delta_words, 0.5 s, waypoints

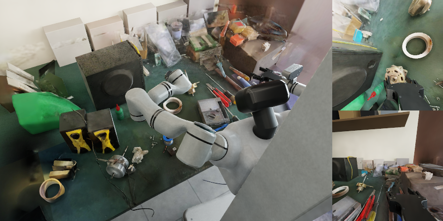R 472 856 937, -56 25 79, 81 -2 59, 64. L -82 940 765, -42 87 27, 69 49 -53, 64. Camera 1015, 0 78 62, 100 0 0

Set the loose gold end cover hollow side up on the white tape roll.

L left 4 down 7 away 1 tipaway 0 close 39
